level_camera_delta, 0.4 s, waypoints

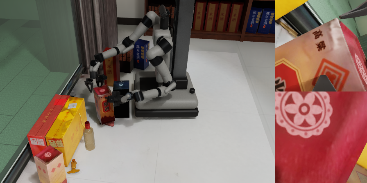R -303 1097 1623, 9 89 -45, -55 -33 -77, 90. L -217 1108 1544, -89 18 41, 7 -85 52, 0. Base. Camera 1379, 0 56 83, 100 0 0

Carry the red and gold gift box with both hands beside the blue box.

R510484474495495501499 L502496508503501502500 B500500500
